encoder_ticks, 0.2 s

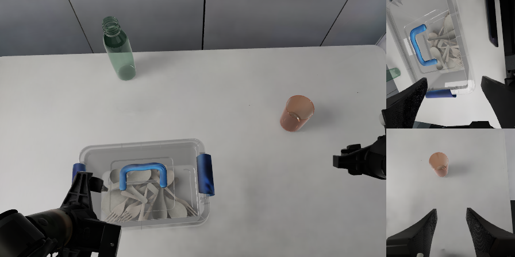R joints -10 59 -49 6 58 -11, 242 -327 229, 47 0 -88, 0 -100 -1, 50. L joints -42 53 -45 4 67 60, 151 189 209, 29 -15 -94, -93 18 -32, 90. Camera 45 10 834, 40 -2 -92, -5 -100 0
1938,2718,1486,2116,2707,1922,50,1569,2654,1536,2089,2811,2727,90

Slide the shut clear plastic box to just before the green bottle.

1938,2723,1485,2116,2700,1921,50,1462,2655,1541,2147,2820,2744,90
